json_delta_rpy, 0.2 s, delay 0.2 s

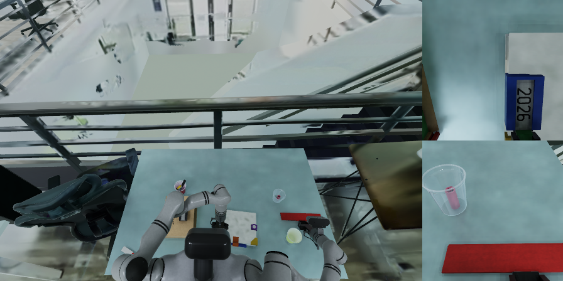R 279 -536 19, 60 -1 -80, -2 -100 0, 35. L 220 -55 71, -26 2 -97, -11 -99 0, 20. Camera -72 -48 1233, 62 4 -78, 2 -100 -3

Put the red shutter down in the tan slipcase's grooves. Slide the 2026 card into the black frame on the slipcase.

{"right": {"position": {"x": 0.5, "y": 0.5, "z": 15.4}, "rotation": {"roll": 0.0, "pitch": 0.2, "yaw": 0.0}, "grip": 0.00}, "left": {"position": {"x": -6.4, "y": 0.6, "z": 0.6}, "rotation": {"roll": 0.0, "pitch": -0.1, "yaw": 0.1}, "grip": 0.27}}
